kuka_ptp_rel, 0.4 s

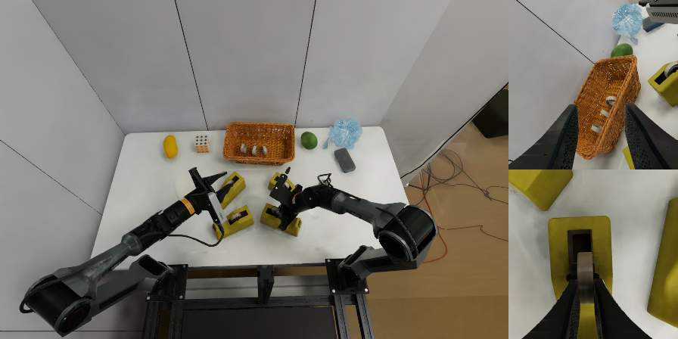R joints 39 81 -34 23 26 -46, 203 -93 102, 19 37 -91, 90 -45 1, 10. L joints -32 58 -18 32 -27 15, 237 84 272, 68 -71 -20, -62 -41 -67, 34. Camera -154 -1 974, 52 0 -86, -4 -100 -2

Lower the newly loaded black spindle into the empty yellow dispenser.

R: PTP_REL {A1 -0.18, A2 -0.81, A3 1.23, A4 1.44, A5 -0.86, A6 -1.61}
R: GRIP(0.0)
L: GRIP(34.1)
